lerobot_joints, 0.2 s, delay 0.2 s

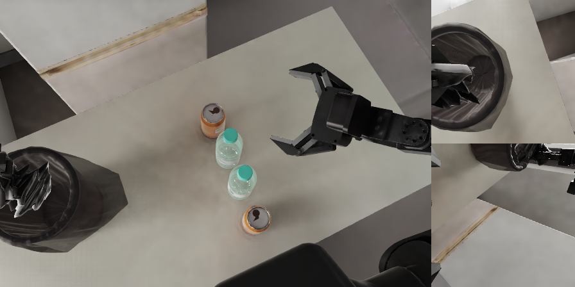R joints 55 -86 -95 -154 -107 49 -9, 336 -140 451, 66 59 -47, 75 -58 33, 100. L joints 25 155 11 -85 133 68 -16, 435 347 346, 0 0 -100, -26 -96 0, 11. Camera 157 42 1050, 25 -10 -96, -37 -93 0
{"right_j1.pos": 55.3, "right_j2.pos": -85.9, "right_j3.pos": -94.9, "right_j4.pos": -153.7, "right_j5.pos": -106.7, "right_j6.pos": 48.7, "right_j7.pos": -9.1, "right_grip.pos": 94, "left_j1.pos": 25.3, "left_j2.pos": 155.0, "left_j3.pos": 11.4, "left_j4.pos": -85.1, "left_j5.pos": 132.5, "left_j6.pos": 68.4, "left_j7.pos": -16.2, "left_grip.pos": 11}

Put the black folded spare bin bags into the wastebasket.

{"right_j1.pos": 55.3, "right_j2.pos": -85.9, "right_j3.pos": -94.9, "right_j4.pos": -153.7, "right_j5.pos": -106.7, "right_j6.pos": 48.7, "right_j7.pos": -9.1, "right_grip.pos": 94, "left_j1.pos": 27.3, "left_j2.pos": 153.9, "left_j3.pos": 10.4, "left_j4.pos": -87.1, "left_j5.pos": 134.4, "left_j6.pos": 64.8, "left_j7.pos": -13.0, "left_grip.pos": 0}
